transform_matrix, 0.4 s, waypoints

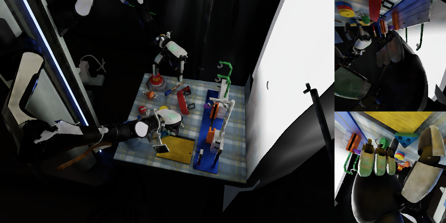R 386 -97 19, -35 26 -90, -60 -80 1, 51, tips 48 115 70, 59 46 83, 27 85 -4, 45 78 -12, 57 81 -32. L 355 142 119, -13 -93 -36, 99 -15 5, 95, tips 30 -134 75, 36 -13 85, 18 -76 6, 34 -76 -8, 48 -75 -21. Camera 505 -573 815, -13 59 -79, 98 21 0
right matrix: 0.716 -0.605 -0.349 0.386 -0.547 -0.796 0.258 -0.097 -0.434 0.006 -0.901 0.019; gripper: 0.051; thumb: 0.048 0.115 0.070; index: 0.059 0.046 0.083; middle: 0.027 0.085 -0.004; ring: 0.045 0.078 -0.012; little: 0.057 0.081 -0.032
left matrix: 0.103 0.987 -0.125 0.355 0.347 -0.154 -0.925 0.142 -0.932 0.052 -0.359 0.119; gripper: 0.095; thumb: 0.030 -0.134 0.075; index: 0.036 -0.013 0.085; middle: 0.018 -0.076 0.006; ring: 0.034 -0.076 -0.008; little: 0.048 -0.075 -0.021

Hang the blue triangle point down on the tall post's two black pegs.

right matrix: 0.706 -0.606 -0.368 0.395 -0.526 -0.796 0.300 -0.103 -0.474 -0.018 -0.880 0.034; gripper: 0.058; index: 0.059 0.045 0.083
left matrix: 0.103 0.987 -0.125 0.354 0.348 -0.154 -0.925 0.141 -0.932 0.052 -0.359 0.117
